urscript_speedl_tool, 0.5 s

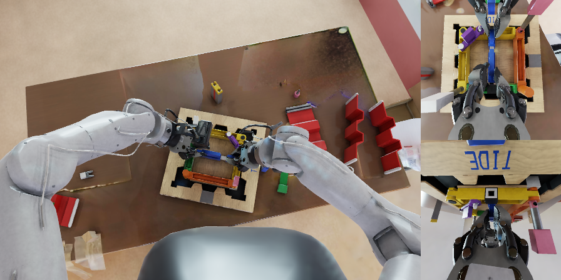R 71 931 215, -49 86 12, -21 2 -98, 10. L -21 928 235, 72 68 -16, -20 -1 -98, 10. Camera 1005, 0 96 28, 100 0 0

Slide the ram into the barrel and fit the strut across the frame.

speedl(in_tool([0.007, -0.001, -0.002, 0.00, 0.02, 0.00]), a=5) # right
rq_move(255) # right
speedl(in_tool([-0.004, -0.001, -0.004, 0.00, 0.00, 0.00]), a=5) # left
rq_move(255) # left
